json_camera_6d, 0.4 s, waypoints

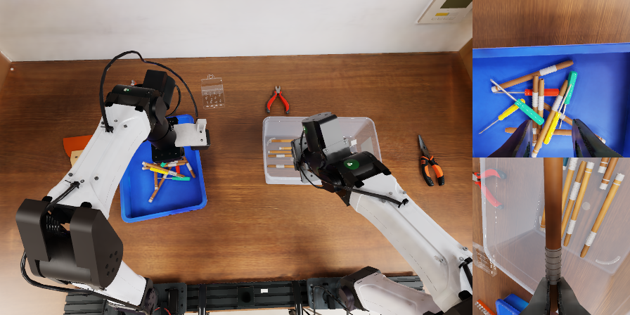R 157 -12 702, -14 -17 98, 22 96 20, 7. L -150 -12 708, 11 33 94, 16 93 -35, 29. Camera 794, 1 -37 -93
{"right": {"position": [0.157, -0.012, 0.702], "rotation": [0.966, -0.243, 0.094, 0.221, 0.955, 0.195], "gripper": 0.007}, "left": {"position": [-0.150, -0.012, 0.708], "rotation": [0.981, -0.187, -0.051, 0.158, 0.925, -0.345], "gripper": 0.029}}

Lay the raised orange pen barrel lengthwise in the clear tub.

{"right": {"position": [0.206, -0.030, 0.709], "rotation": [0.993, -0.078, 0.086, 0.076, 0.997, 0.032], "gripper": 0.000}, "left": {"position": [-0.199, -0.006, 0.715], "rotation": [0.999, 0.040, -0.025, -0.044, 0.972, -0.232], "gripper": 0.029}}
